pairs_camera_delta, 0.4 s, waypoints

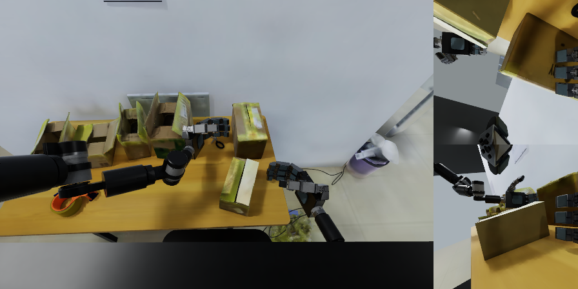R 231 138 783, -99 -5 -14, 15 -4 -99, 114, tips -109 -42 144, -161 -172 126, -135 -193 126, -108 -212 118. L 29 -62 861, 96 1 -30, 29 9 95, 114, tips -110 43 144, -159 171 125, -134 193 125, -107 212 117. Base. Head 0 54. Camera 855, 0 -58 -81

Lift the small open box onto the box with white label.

R: position x=-44 y=+72 z=-48 rotation rx=+1.8 ry=-3.0 rz=+2.3 grip=-1 thumb thumb_x=-1 thumb_y=+0 thumb_z=+0 index index_x=+0 index_y=+0 index_z=-1 middle middle_x=+0 middle_y=+0 middle_z=-1 ring ring_x=+0 ring_y=+0 ring_z=+0 | L: position x=+0 y=+0 z=+0 rotation rx=+0.0 ry=+0.1 rz=+0.0 thumb thumb_x=+1 thumb_y=+1 thumb_z=+0 index index_x=+0 index_y=+0 index_z=+0 middle middle_x=+0 middle_y=+0 middle_z=-1 ring ring_x=+0 ring_y=+0 ring_z=-1 | base forward=+0 left=+0 turn_left=+0.0 | head pan=+0.0 tilt=-0.1
